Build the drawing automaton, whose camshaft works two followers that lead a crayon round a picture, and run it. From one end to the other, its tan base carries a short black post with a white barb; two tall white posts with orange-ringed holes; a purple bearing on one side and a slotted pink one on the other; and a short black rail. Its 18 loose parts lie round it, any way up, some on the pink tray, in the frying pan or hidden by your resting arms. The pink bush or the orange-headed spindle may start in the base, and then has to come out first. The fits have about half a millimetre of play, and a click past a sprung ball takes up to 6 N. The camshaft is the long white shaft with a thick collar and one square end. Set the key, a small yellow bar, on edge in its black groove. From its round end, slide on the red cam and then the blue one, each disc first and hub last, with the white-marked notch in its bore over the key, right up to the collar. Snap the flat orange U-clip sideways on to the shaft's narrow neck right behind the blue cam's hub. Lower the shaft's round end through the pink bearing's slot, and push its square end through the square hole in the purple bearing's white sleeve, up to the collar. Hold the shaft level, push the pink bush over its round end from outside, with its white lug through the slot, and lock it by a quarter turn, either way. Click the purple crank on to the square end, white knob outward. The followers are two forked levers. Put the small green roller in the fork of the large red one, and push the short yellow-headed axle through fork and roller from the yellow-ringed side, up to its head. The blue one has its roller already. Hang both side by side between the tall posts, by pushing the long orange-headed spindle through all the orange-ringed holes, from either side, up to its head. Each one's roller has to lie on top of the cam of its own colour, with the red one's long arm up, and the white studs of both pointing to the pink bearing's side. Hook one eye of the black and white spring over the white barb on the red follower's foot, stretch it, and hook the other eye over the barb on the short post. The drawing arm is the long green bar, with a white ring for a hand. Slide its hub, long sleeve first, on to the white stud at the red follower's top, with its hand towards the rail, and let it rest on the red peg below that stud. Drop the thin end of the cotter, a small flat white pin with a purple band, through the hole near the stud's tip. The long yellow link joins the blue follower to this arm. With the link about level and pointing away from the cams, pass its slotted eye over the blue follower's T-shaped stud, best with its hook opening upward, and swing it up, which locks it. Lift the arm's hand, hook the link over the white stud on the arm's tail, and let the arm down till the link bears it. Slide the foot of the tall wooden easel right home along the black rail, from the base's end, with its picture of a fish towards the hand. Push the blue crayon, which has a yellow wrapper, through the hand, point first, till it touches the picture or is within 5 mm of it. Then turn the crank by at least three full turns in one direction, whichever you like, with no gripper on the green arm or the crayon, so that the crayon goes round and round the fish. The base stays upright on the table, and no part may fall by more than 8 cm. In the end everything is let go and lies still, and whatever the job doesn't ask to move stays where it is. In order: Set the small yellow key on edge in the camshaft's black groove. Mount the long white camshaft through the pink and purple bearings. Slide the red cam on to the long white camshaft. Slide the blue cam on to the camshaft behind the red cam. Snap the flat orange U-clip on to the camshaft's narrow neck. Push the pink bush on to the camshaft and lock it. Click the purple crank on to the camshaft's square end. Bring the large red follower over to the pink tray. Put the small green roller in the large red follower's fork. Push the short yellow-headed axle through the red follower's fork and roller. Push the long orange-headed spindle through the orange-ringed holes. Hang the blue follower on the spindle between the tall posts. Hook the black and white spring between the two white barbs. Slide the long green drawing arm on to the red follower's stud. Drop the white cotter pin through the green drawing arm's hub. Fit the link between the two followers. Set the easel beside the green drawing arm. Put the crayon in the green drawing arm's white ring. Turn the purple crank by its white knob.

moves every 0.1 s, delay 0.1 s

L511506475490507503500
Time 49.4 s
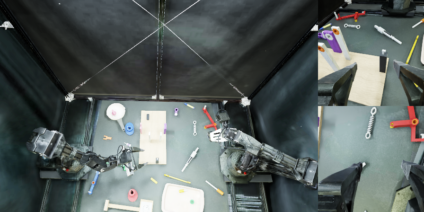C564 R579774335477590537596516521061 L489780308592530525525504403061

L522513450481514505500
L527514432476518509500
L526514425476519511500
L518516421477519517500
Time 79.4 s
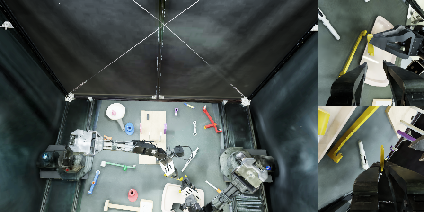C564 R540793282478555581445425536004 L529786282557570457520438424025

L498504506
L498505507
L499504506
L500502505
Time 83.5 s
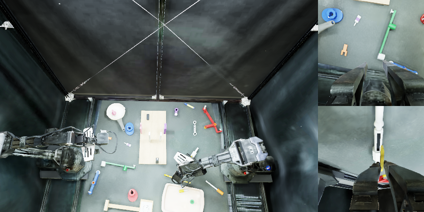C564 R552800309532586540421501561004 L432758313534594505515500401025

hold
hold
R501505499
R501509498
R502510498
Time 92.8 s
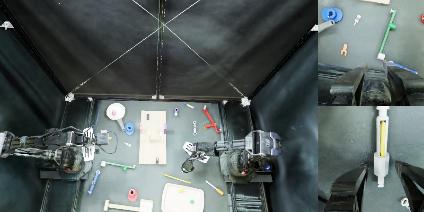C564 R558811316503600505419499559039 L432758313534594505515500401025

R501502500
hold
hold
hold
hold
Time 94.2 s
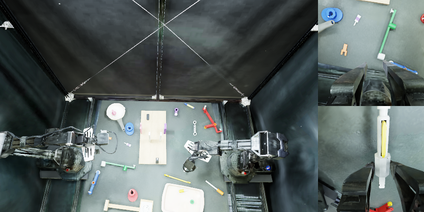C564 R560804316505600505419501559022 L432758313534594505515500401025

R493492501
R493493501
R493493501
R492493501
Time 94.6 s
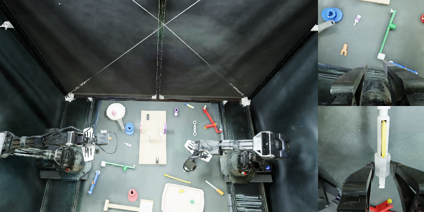C564 R560802316505600505420501559022 L432758313534594505515500401025

R494495501
R497498500
R498498500
R498499500
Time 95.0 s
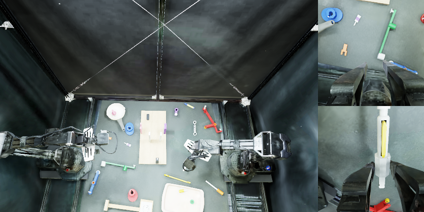C564 R558801316503600505419499559022 L432758313534594505515500401025

hold
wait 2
L522501485495500510510
L545501469490500519510
L558510458489500525516
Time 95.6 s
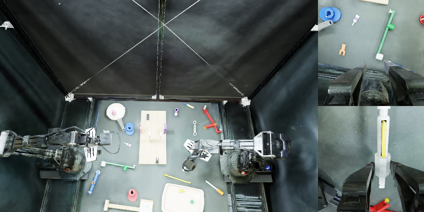C564 R558801316503600505419499559022 L437758310527596502516498401032

L558517454490500525511
L553526453492500524512
L549532452493500524507
L542538451495499522500
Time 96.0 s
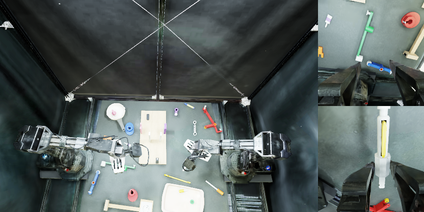C564 R558801316503600505419499559022 L456766295496600492519493402049

L537542452496499522500
L529547452497499521500
L524550453498499520500
L516554454499499519500
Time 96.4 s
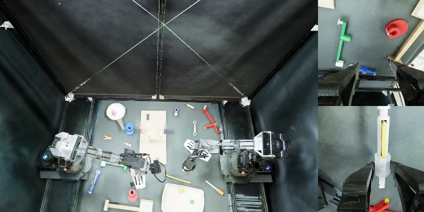C564 R558801316503600505420499559022 L469783278469594488523495403051

L511555456500499519500
L505533471500500512500
L501510485500500505500
L501493495
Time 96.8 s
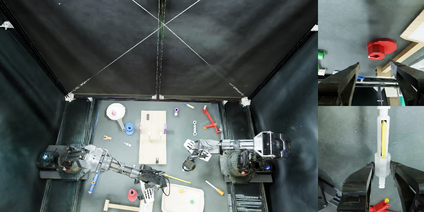C564 R558801316503600505419499559022 L472802266451586488523500403051

L500491498
L501492500
L500491500
L500492500
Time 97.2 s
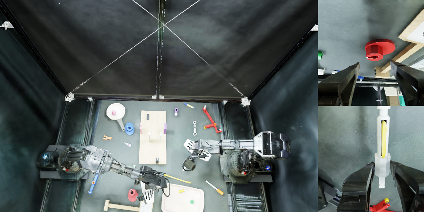C564 R558801316503600505419499559022 L472802265450586488524501403051

L501492499
L501493499
L500495500
L501497500
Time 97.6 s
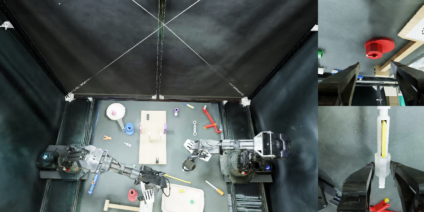C564 R558801316503600505419499559022 L472800265451586488524500403051

hold
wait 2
L493512498
L487523496500499500500
L483528496
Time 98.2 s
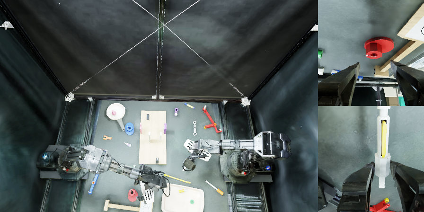C564 R558801316503600505419499559022 L472802265452587487525500403051

L483526496
L487520497
L490514498
L492509499
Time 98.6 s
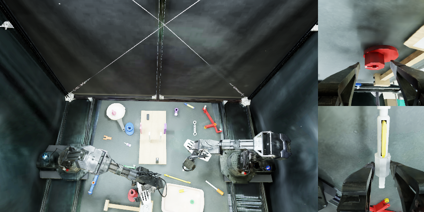C564 R558801316503600505419499559022 L468809264452587487526500404051

L493506500
L495504500
L495504500
L495504500
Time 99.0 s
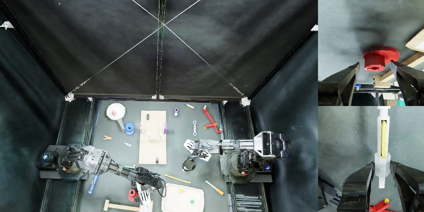C564 R558801316503600505419499559022 L468810264452587487526500404051

L496503499
L497503499
L498502499
L499502501
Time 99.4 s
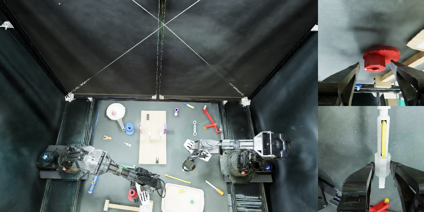C564 R558801316503600505419499559022 L467810264452587487525500403051

L499502502
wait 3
L500501500500500500460
L500500500500500500460
L501488500500500500462
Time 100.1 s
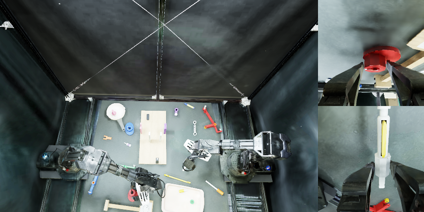C564 R558801316503600505419499559022 L466810264451586487525500403036

L501476500500500500467
L502467500500500499467
L505460499500499497467
L505470498500499497490
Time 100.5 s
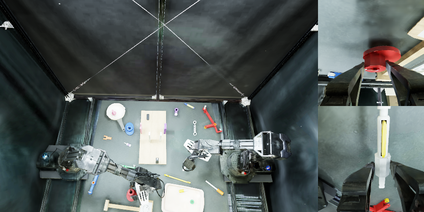C564 R558801316503600505419499559022 L465805264449585488524501403034

L505482498500499497490
L505491499
L505491498
L505492498
